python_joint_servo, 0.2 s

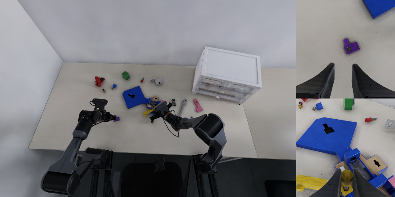R joints 38 107 -35 7 -39 -2, 315 -7 89, 67 56 -49, 64 -77 -1, 13. L joints -8 58 -35 -1 48 3, 214 275 164, 38 -4 -92, -12 -99 -1, 21. Camera -93 13 992, 46 2 -89, 3 -100 -1
right.servo_j([0.664, 1.862, -0.604, 0.125, -0.686, -0.041])
right.gripper.move(0.013)
left.servo_j([-0.144, 1.020, -0.602, -0.022, 0.845, 0.060])
left.gripper.move(0.021)

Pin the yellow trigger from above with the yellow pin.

right.servo_j([0.667, 1.888, -0.598, 0.127, -0.715, -0.042])
right.gripper.move(0.000)
